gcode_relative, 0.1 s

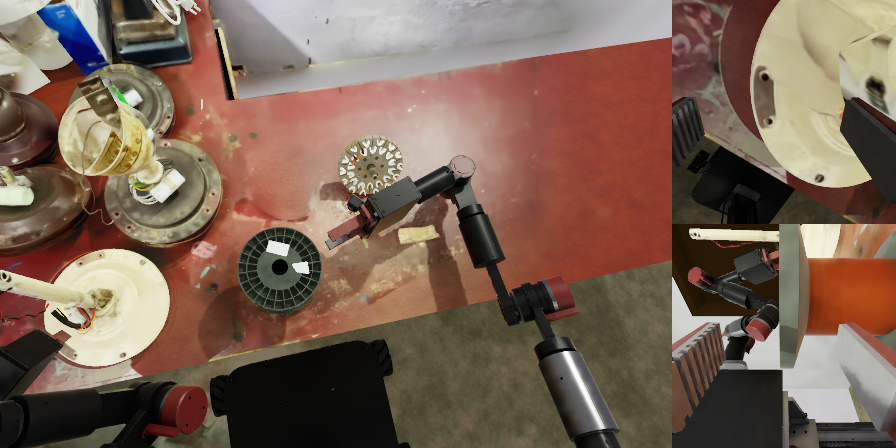R 442 -100 133, -31 95 0, 1 0 -100, 56. L 342 401 114, 35 0 -94, 61 -76 23, 70. Camera 267 2 852, 27 -15 -95, -21 -97 9

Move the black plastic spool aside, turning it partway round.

T1 G91 G1 X-1.2 Y4.9 Z-0.3 A-0.3 B0.0 C0.0 S50.2
